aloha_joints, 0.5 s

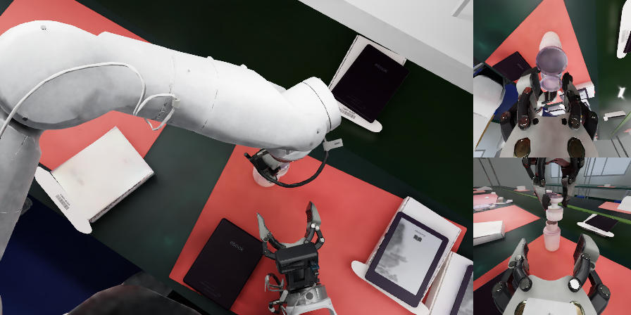R joints -100 -76 68 -96 -91 -20 -18, 372 -6 130, 71 70 5, 70 -71 0, 94. L joints -24 -81 37 -81 -164 46 41, 434 47 176, 2 2 -100, 89 -45 1, 40. Camera 208 -2 1017, 22 14 -97, 53 -85 0
[-0.421, -1.414, 0.638, -1.405, -2.868, 0.796, 0.719, 0.33, -1.739, -1.321, 1.188, -1.682, -1.585, -0.357, -0.317, 0.78]

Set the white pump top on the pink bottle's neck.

[-0.381, -1.389, 0.656, -1.382, -2.804, 0.802, 0.685, 0.00, -1.739, -1.321, 1.189, -1.682, -1.585, -0.357, -0.317, 0.79]
